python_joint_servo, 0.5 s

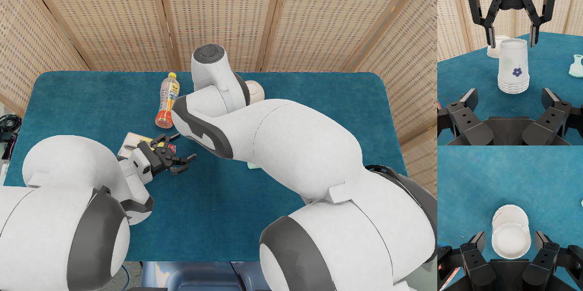R joints 14 34 9 -99 -7 132 33, 613 3 104, -2 -1 -100, -77 -63 2, 68. L joints -20 32 19 -138 -130 107 119, 546 93 61, 61 -74 -29, -77 -64 0, 85. Camera 220 -22 889, 37 0 -93, 2 -100 0
right.servo_j([0.244, 0.595, 0.165, -1.736, -0.128, 2.300, 0.570])
right.gripper.move(0.068)
left.servo_j([-0.350, 0.564, 0.330, -2.407, -2.268, 1.869, 2.085])
left.gripper.move(0.085)

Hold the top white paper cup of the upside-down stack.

right.servo_j([0.243, 0.613, 0.162, -1.754, -0.133, 2.356, 0.572])
right.gripper.move(0.059)
